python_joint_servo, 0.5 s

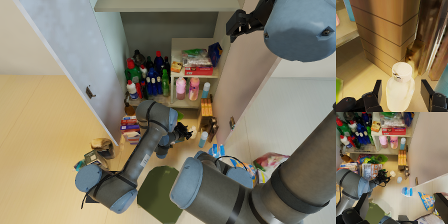R joints 61 -115 50 -49 -76 -28, 251 -237 1168, 47 2 -88, 3 -100 -1, 88. L joints -117 -177 -100 61 71 12, 477 -164 192, 54 -64 -55, -76 -65 0, 55. Camera -169 -44 1474, 53 3 -85, 3 -100 -2
right.servo_j([1.066, -2.013, 0.875, -0.858, -1.319, -0.497])
right.gripper.move(0.088)
left.servo_j([-2.034, -3.084, -1.744, 1.065, 1.240, 0.216])
left.gripper.move(0.055)

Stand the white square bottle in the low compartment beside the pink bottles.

left.servo_j([-2.079, -3.138, -1.569, 0.953, 1.276, 0.189])
